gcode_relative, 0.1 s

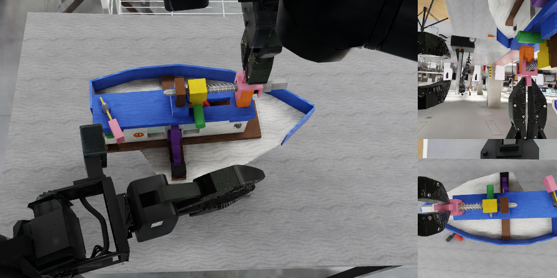R 491 -123 326, 1 0 -100, 100 7 1, 11. L 333 -113 308, 27 -95 -15, 7 -13 99, 36. Camera 153 3 867, 40 -10 -91, -6 -99 8

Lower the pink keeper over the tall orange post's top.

T1 G91 G1 X0.0 Y0.0 Z0.0 A-0.4 B0.3 C0.0 S24.9
T2 G91 G1 X0.0 Y0.0 Z0.0 A0.0 B0.0 C0.0 S36.2
